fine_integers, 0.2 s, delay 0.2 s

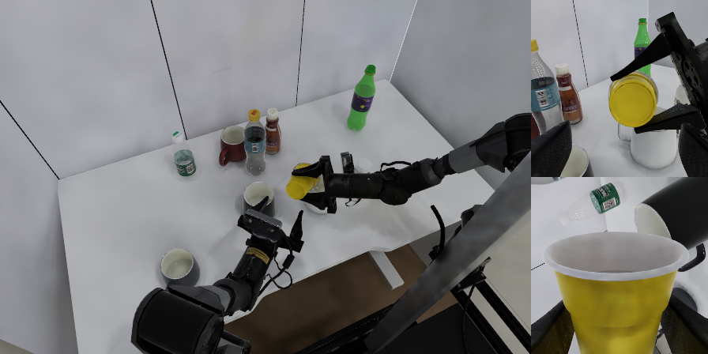R 267 8 185, 60 72 -34, -49 0 -87, 59. L 208 85 207, 68 -73 -12, -74 -67 -7, 76. Camera -176 293 921, 54 -24 -81, -40 -92 0
26665,788,18469,-16501,9941,-2079,5948,20814,8469,20748,18419,-8832,16876,7642

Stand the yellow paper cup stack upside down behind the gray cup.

26452,898,18377,-16579,9956,-1973,5706,20851,8565,20537,18496,-8905,16917,7632
